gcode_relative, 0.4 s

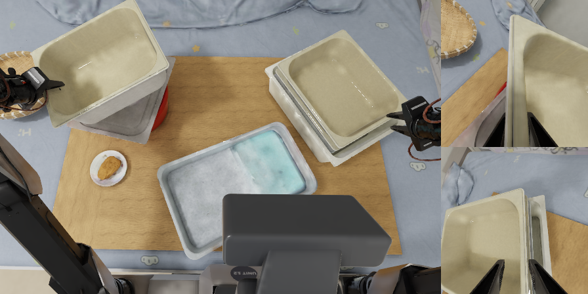R 397 -394 245, 47 1 -88, -79 -45 -42, 28. L 506 492 241, 59 -21 -78, 41 -76 51, 16. Camera 178 52 763, 29 0 -96, -1 -100 0

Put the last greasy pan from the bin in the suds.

T1 G91 G1 X0.0 Y0.0 Z0.0 A0.0 B0.0 C0.0 S27.3
T2 G91 G1 X0.5 Y-0.4 Z0.1 A-0.3 B0.0 C0.1 S0.0
